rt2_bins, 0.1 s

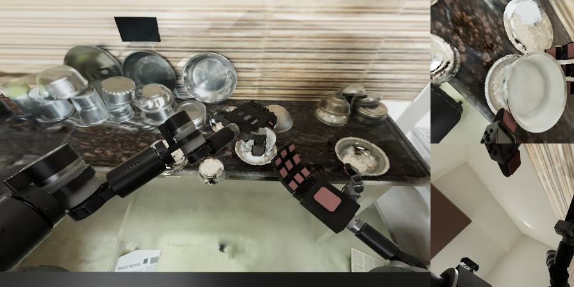R 455 -338 195, 88 -17 45, 4 96 27, 117, tips -36 85 166, 66 210 227, 65 238 202, 62 256 169. L 632 -151 98, -16 -84 -51, -94 -2 34, 91, tips -42 -89 161, 25 -198 198, 12 -219 171, -4 -229 138. Base. Camera 110 1 685, 66 1 -75, 0 -100 -1

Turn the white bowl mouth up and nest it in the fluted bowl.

0 128 128 128 128 128 128 0 128 128 128 128 128 128 128 128 128 128 128 128 128 128 123 128 128 128 67 128 128 128 128 128 128 128 128 128 128 128 128 128 128 128
